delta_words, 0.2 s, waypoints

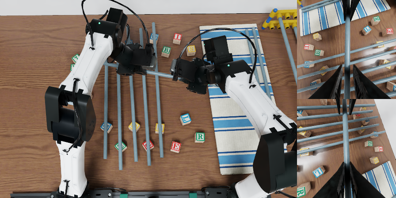R 115 777 367, -50 82 30, 21 -22 95, 12. L -16 771 396, 58 81 -6, -22 8 -97, 24. Camera 925, 0 94 35, 100 0 0

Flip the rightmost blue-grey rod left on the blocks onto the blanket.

R left 1 up 5 tipaway 1 ccw 1 tipleft 1 close 12 L right 1 near 2 tipaway 0 open 1
